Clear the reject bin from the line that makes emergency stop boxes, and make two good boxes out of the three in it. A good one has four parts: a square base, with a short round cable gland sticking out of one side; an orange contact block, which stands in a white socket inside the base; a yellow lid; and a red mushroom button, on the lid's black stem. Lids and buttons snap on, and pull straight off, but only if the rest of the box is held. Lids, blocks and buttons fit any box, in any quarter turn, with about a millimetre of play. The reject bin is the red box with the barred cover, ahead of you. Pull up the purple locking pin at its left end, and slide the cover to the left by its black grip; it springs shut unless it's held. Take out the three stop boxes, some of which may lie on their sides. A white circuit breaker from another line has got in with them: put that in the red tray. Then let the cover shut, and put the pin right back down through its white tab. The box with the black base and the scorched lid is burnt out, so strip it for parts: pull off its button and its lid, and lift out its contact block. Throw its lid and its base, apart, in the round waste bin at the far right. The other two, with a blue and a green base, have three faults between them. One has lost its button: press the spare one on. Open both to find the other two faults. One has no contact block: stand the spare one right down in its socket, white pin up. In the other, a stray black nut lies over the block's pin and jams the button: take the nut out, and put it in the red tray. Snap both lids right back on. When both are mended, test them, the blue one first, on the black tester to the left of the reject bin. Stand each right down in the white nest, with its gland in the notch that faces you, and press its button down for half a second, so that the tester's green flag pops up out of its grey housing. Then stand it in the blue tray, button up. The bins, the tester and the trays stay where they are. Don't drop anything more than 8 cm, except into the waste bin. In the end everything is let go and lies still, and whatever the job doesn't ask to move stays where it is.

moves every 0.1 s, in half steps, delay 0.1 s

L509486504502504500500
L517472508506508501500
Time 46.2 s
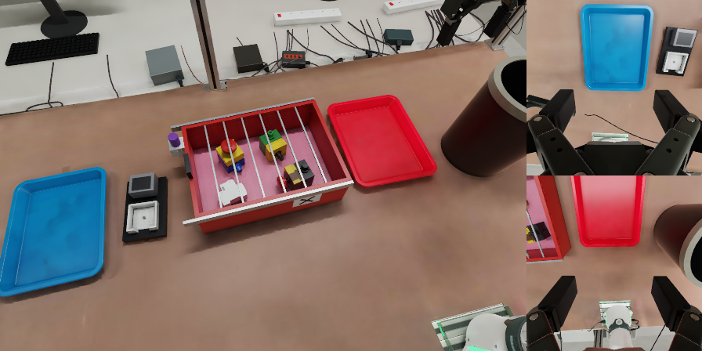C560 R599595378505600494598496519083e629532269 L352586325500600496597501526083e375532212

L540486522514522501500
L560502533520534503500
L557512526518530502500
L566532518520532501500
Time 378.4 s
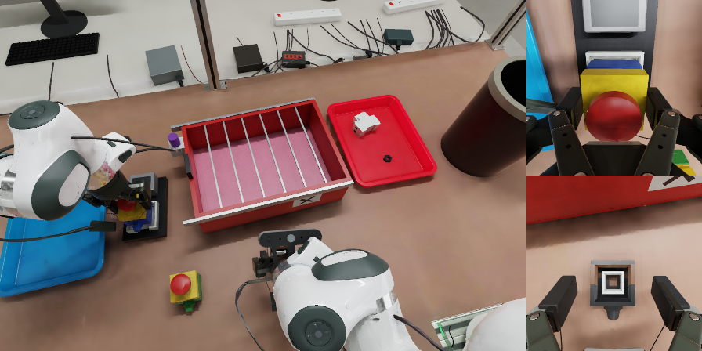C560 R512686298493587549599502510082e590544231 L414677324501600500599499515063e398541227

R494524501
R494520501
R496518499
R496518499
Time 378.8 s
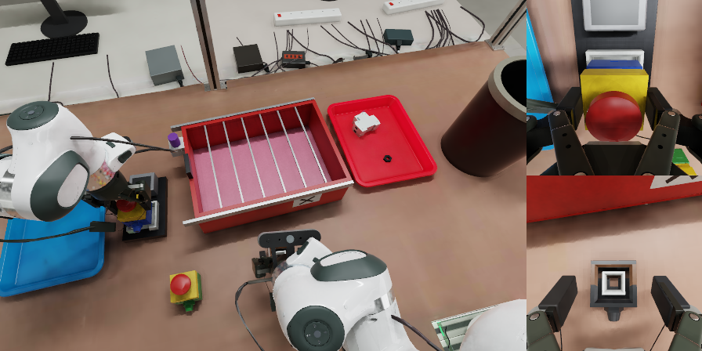C560 R511687298493587550599503510082e589545230 L414677324501600500599499515063e397541227

R496518499
R496516501
R496512501
R498506501
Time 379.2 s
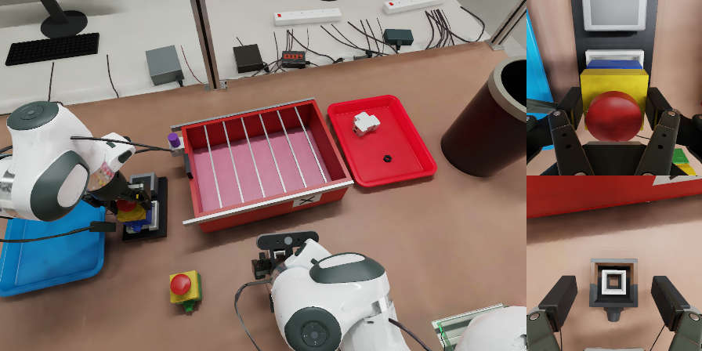C560 R511688298494587550599501511082e588546229 L414677324501600500599499515063e397541227

hold
hold
R500494498
R501494496
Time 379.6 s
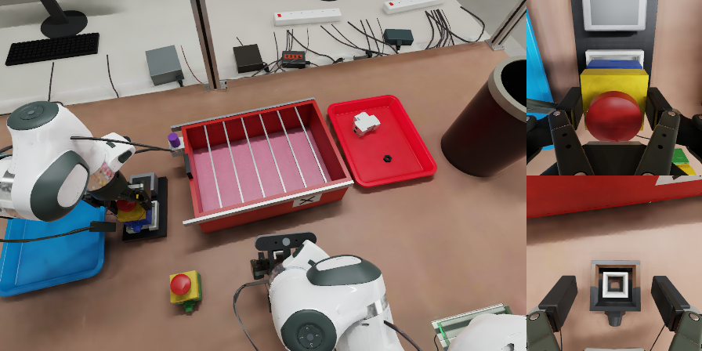C560 R511689298494586551599501511082e586548227 L414677324501600500599499515063e397541227

R503494497
R503496497
R505496497
R505496497
R505496497
R505496497
R503496497
R503496495
R503496495
R505498495
R507500498
R509502498
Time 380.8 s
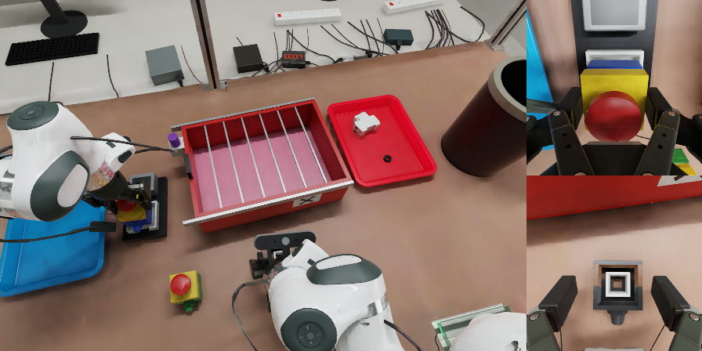C560 R510689298493586550599501511082e587548228 L414677324501600500599499515063e397541227

R509502498
R506502499
hold
hold
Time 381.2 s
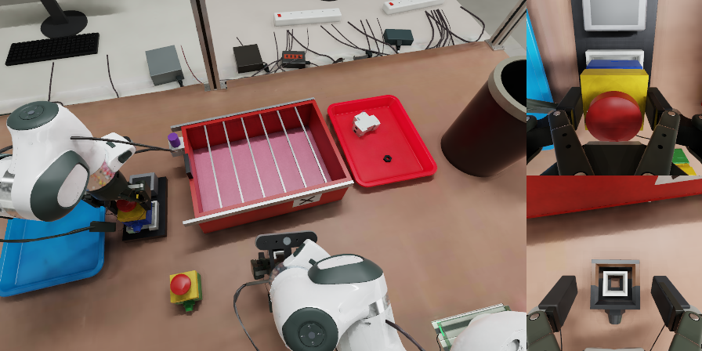C560 R511689298494586550599501511082e587547228 L414677324501600500599499515063e397541227

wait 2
R500508500 L500502502
R502518500 L500504502
R500526500 L501508502
R498532501 L501510502
R495536503 L501510502
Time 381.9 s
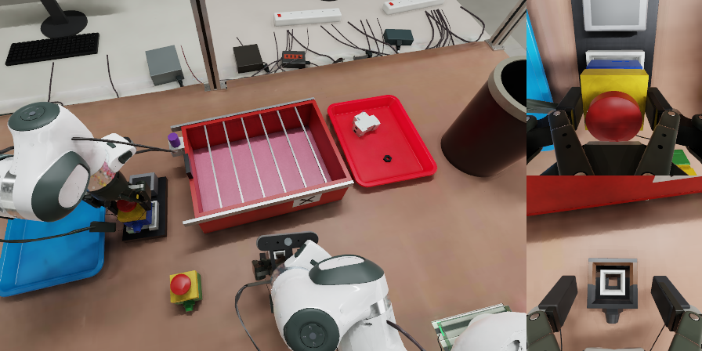C560 R512690298494587550599500511082e587547228 L414678324501600500599499515063e398541227

R492532506 L502506500
R489534510 L502506500
R489538512 L504506501
R486542513 L504506501
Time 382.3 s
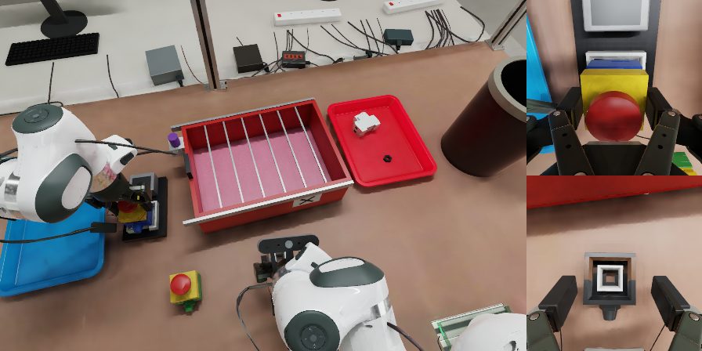C560 R513691296495587549599499511082e586548228 L414679324500600500599500515063e398541228

R486540513 L504506501
R486534515 L504506501
R484530515 L502506500
R484526515 L502504500
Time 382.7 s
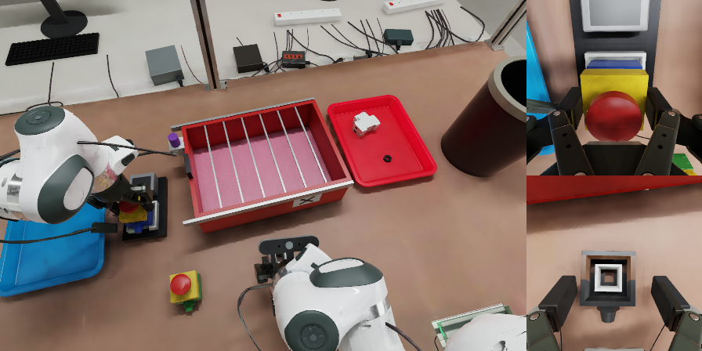C560 R513693296495587549599499512082e585549228 L414680324500600501599500515063e398542228

R483524512 L500504500
R483524512
R486522513
R488518514
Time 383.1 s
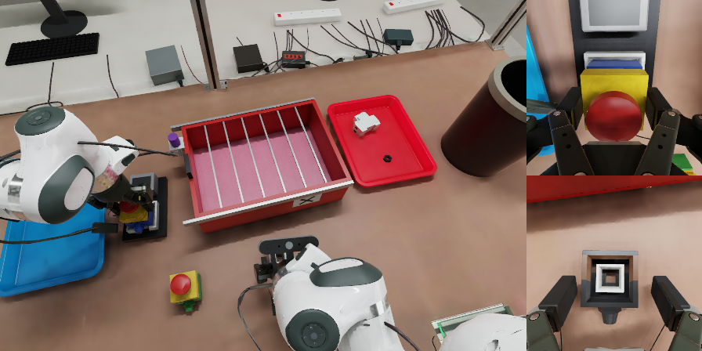C560 R512694297494587548599501512082e584550227 L414680324500600501599500515063e399542228

R489510510
R491504504
R494498501
R499494498
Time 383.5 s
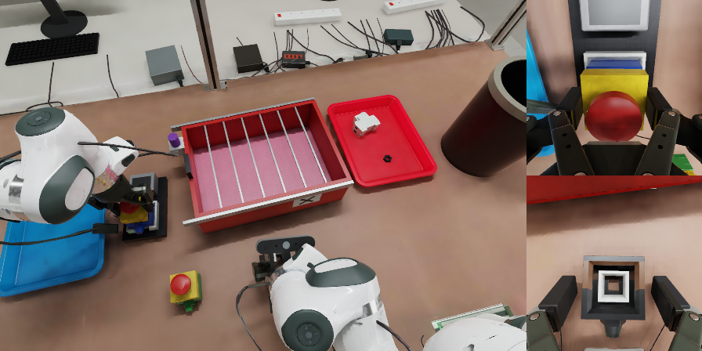C560 R511697298494586550599500512082e581553226 L414681324501600500599499515063e399542229

R503494497
R505494497
R505494497
R505494497
R505494497
R505494497
R505494497
R505494497
R505496497
R505496497
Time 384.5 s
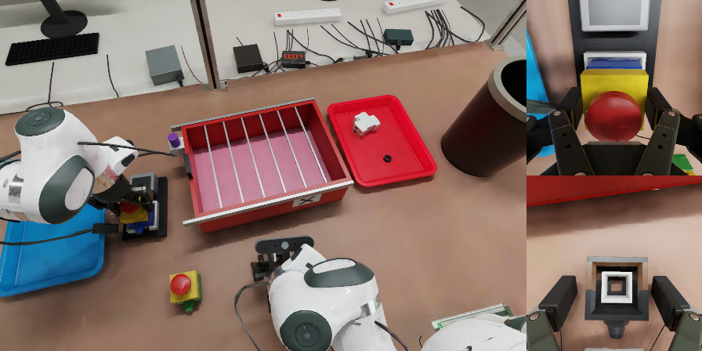C560 R510697298493586550599501511082e581553226 L414681324501600500599499515063e399542229

R507498498
R507498498
R509500498
R509500498
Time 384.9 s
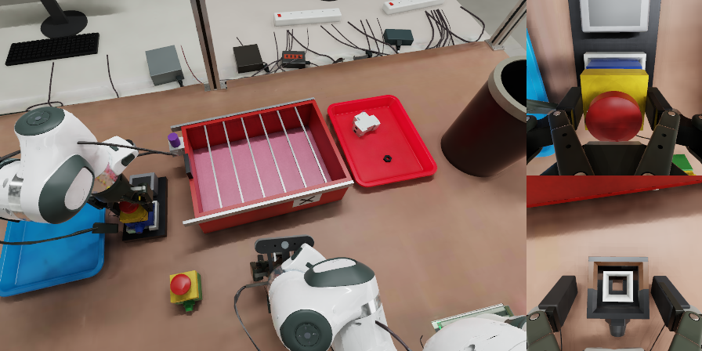C560 R510696298493586550599501511082e581552226 L414681324501600501599499515063e399542229

R506500499
R502500499
hold
hold
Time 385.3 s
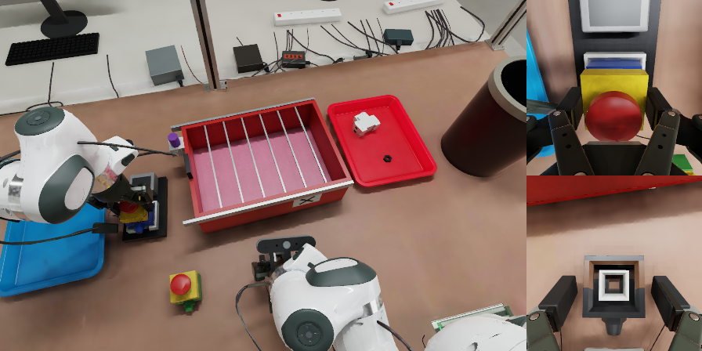C560 R511696298494587550599501510082e582552227 L414681324501600501599499515063e399542229

hold
R498500500500498498460 L500504498
R498500500500498498460 L500510498
R498500501500498498460 L500518498
R498500501500498500460 L500528498
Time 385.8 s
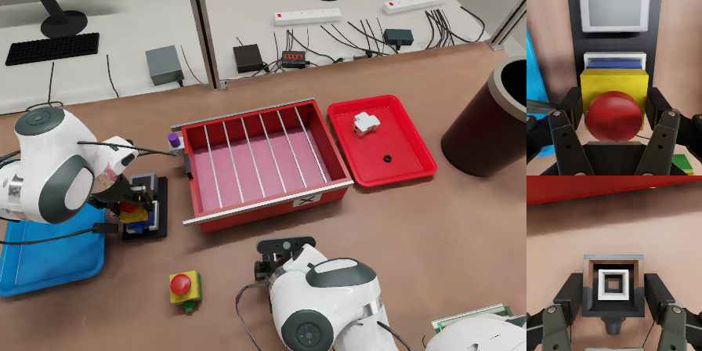C560 R511696298494587550599501511065e582552227 L414681324501600501599499515063e399542229

R498500501500498500460 L500532498
R498500501500498500460 L500534500
R501480504500498500460 L500528500
R505460505 L500520500
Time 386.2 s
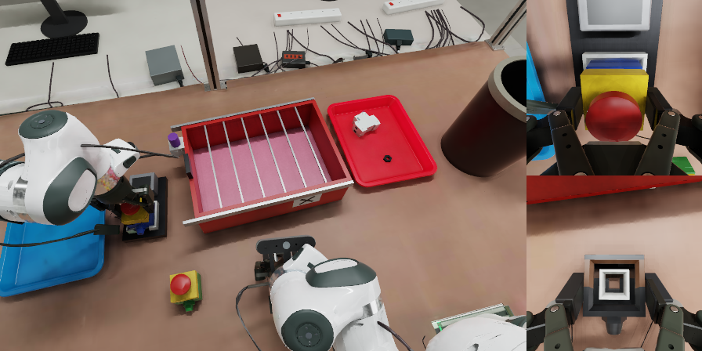C560 R511696298494587550599500511063e582551227 L414683324501600500599499515063e399543230

R523438516496500501490 L500514500
R540424522490500500490 L500512500
R551428521488500499490 L500512500
R563432520484500500490 L500512500
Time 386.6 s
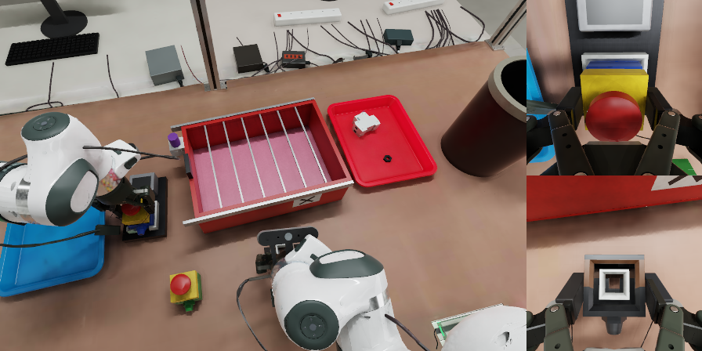C560 R513689302494586550599500512063e587547229 L414684324501600500599499515063e399543230

R567438519484500500490 L500512500
R564446516484500500490 L500510500
R564450516484500500490 L500510500
R563448520483500502490 L500510500
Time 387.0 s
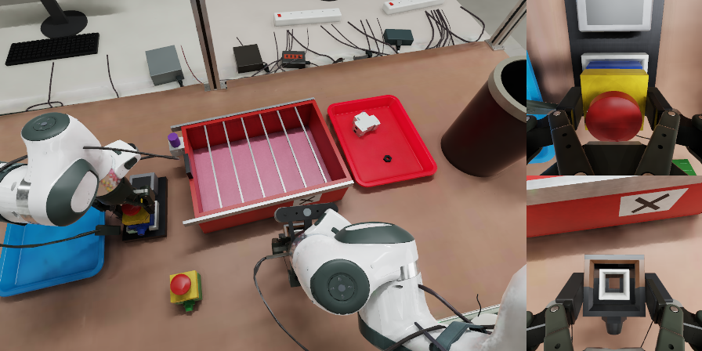C560 R523679307496589545599499511063e599538240 L414684324501600500599499515063e400543230

R554456515485500502490 L500510500
R550462508483502504490e652478686 L500510500
R533472500484504506490 L500508500
R533466502482504508490 L500508500
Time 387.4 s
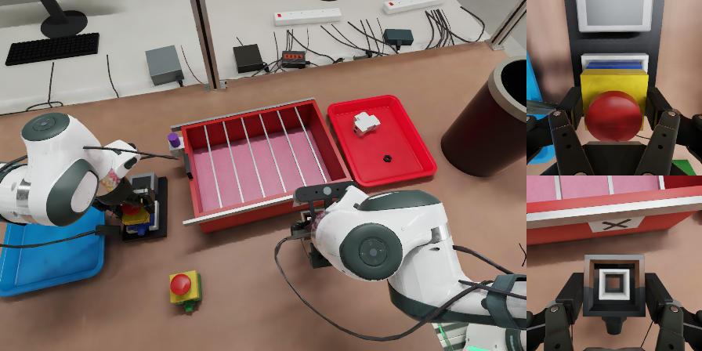C560 R533673313498590543599496513063e615532255 L414684324501600500599499515063e400543230

R526466502484504508490 L500508500
R534452521485504509490 L500508500
R541442533489504510490 L500508500
R537446534492502508490 L500508500
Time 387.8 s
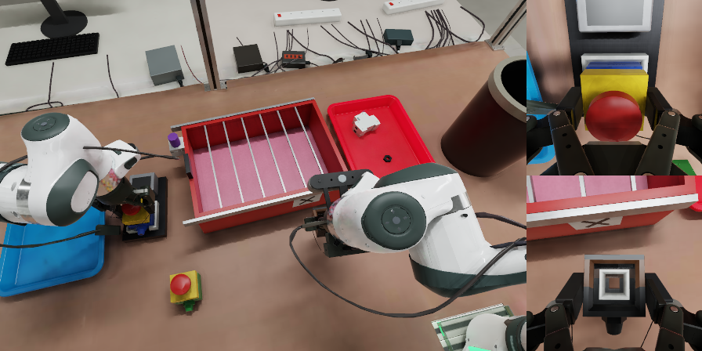C560 R540670315499594535599497512063e634534274 L414684324501600500599499515063e400543230

R542442537492502508490 L500508498
R548440539492500506490 L500508498
R543446535495500505490 L500508498
R546442538496500507490 L500508498
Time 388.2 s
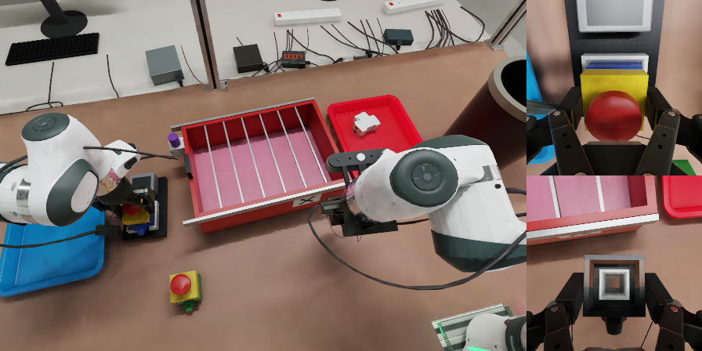C560 R548664320499596530599498511063e650538281 L414684324501600500599499515063e400543230

R552440540496500507490 L500508498
R547446536499500506490 L500508498
R550444539499502506490 L500508498
R555442542499502506490 L500508498
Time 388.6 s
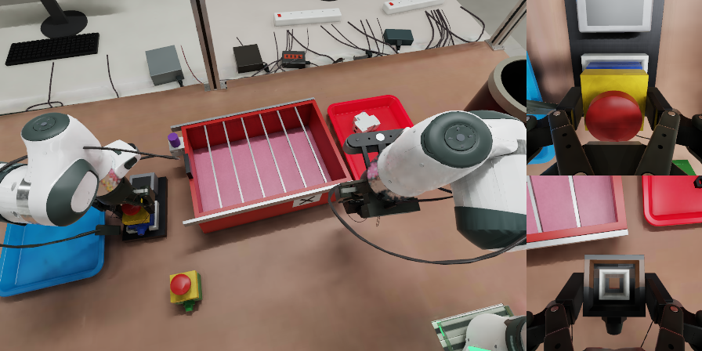C560 R557659325499597526599498512063e663543282 L414684324501600500599499515063e400543230

R546446538 L500508498
R552442540499502506490 L500508498
R558440541 L500508498
R549446535 L500508498
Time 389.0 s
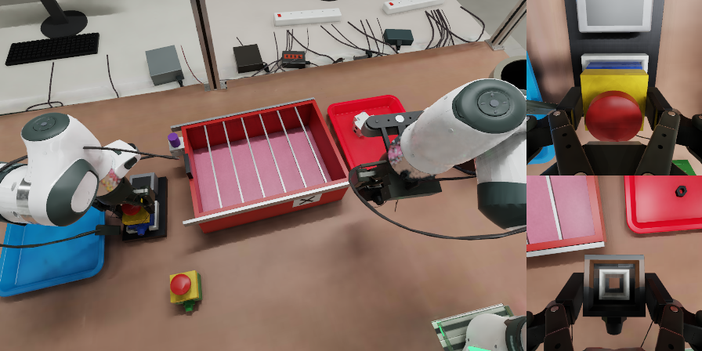C560 R565654331499597524599499512063e674548281 L414684324501600500599499515063e400543230

R554442540499502504490 L500508498
R558440541 L500508498
R549444537 L500508498
R554438542 L500508498
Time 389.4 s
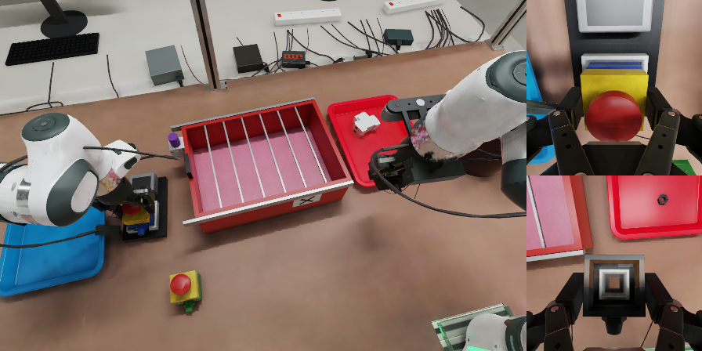C560 R574649336499597522599499513063e683552278 L414684324501600500599499515063e400543230

R556434547499504504490e549528467 L500508498
R550438541e540524471 L500508498
R553436544501504504490 L500508498
R557434545501504506490 L500508498
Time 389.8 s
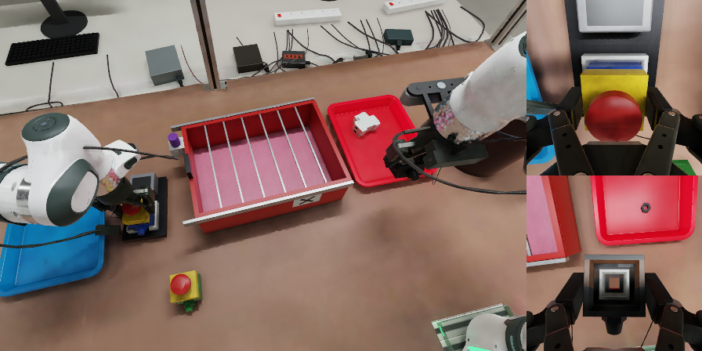C560 R583645341499598522599498513063e690557274 L414684324501600500599499515063e400543230

R550440539501504504490 L500508498
R557436545503504505490 L500508498
R563434546503504505490 L500508498
R552438540503504503490 L500508498
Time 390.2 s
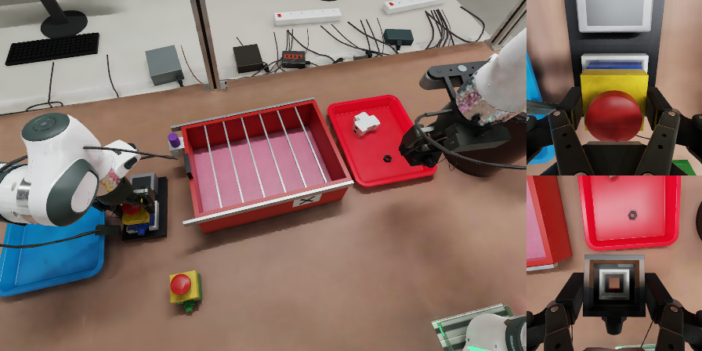C560 R591640347498598521599499513063e695560271 L414684324501600500599499515063e400543230

R557436543505504503490 L500508498
R563434544505504503490 L500508498
R552440540505504503490 L500508498
R559438543505504503490 L500508498
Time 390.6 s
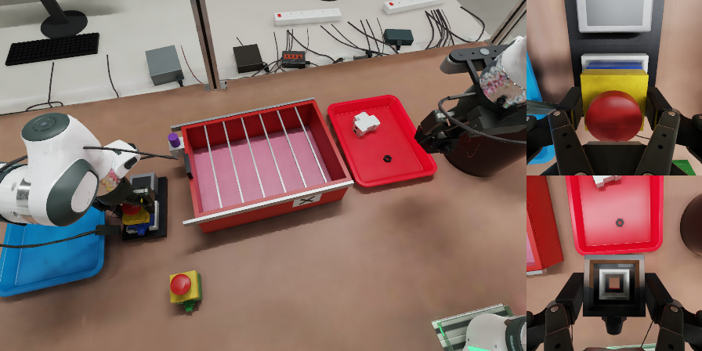C560 R600636352498598522599500513063e698563267 L414684324501600500599499515063e400543230

R565436547507504504490 L500508498
R555440542508504502490 L500508498
R563436546510504502490 L500508498
R568434550510504502490 L500508498
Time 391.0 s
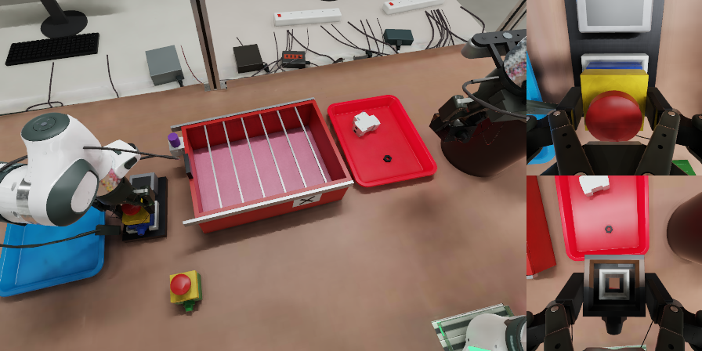C560 R608632357497597522599501513063e701565264 L414684324501600500599499515063e400543230

R559440545510504500490 L500508498
R566438549512504501490 L500508498
R571436555514504501490 L500508498
R562442548515504499490 L500508498
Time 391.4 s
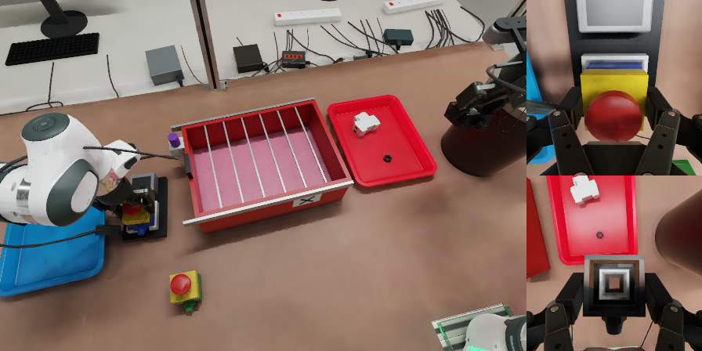C560 R616628362496597524599501513063e702567261 L414684324501600500599499515063e400543230

R570440552515504499490 L500508498
R575440555516504500490 L500508498
R564446549514504501490 L500508498
R572446553516504502490 L500508498
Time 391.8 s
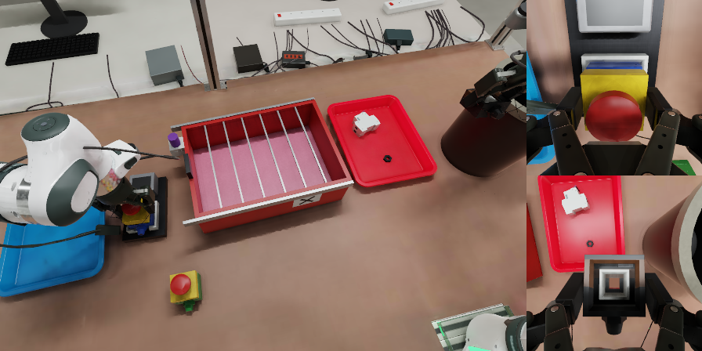C560 R625624368496596527599501513063e704569258 L414684324501600500599499515063e400543230

R577444556516504502490 L500508498
R564448549516504502490 L500508498
R570448552516504502490 L500508498
R575446555518504502490 L500508498
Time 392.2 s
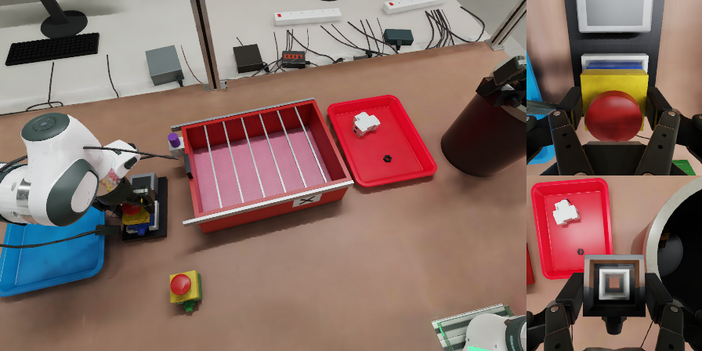C560 R634621373495595531599501513063e706571256 L414684324501600500599499515063e400543230

R562450548516504502490 L500508498
R567448554518504502490 L500508498
R574448559520502503490 L500508498
R561450552520502503490 L500508498
